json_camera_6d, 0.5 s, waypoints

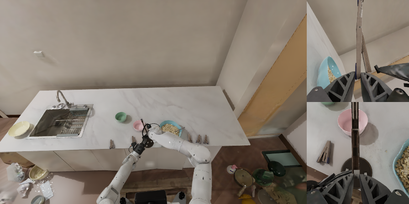R -38 277 1234, -22 25 94, 91 -30 29, 7. L -46 308 1269, 56 -73 38, 17 -35 -92, 7. Camera 1250, -2 -69 -72
{"right": {"position": [-0.038, 0.277, 1.234], "rotation": [-0.359, -0.920, 0.160, 0.908, -0.304, 0.290], "gripper": 0.007}, "left": {"position": [-0.046, 0.308, 1.269], "rotation": [-0.809, -0.583, 0.071, 0.169, -0.347, -0.923], "gripper": 0.007}}

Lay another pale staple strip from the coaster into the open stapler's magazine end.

{"right": {"position": [-0.040, 0.275, 1.235], "rotation": [-0.356, -0.921, 0.157, 0.908, -0.301, 0.290], "gripper": 0.003}, "left": {"position": [-0.044, 0.307, 1.269], "rotation": [-0.809, -0.584, 0.069, 0.170, -0.346, -0.923], "gripper": 0.000}}
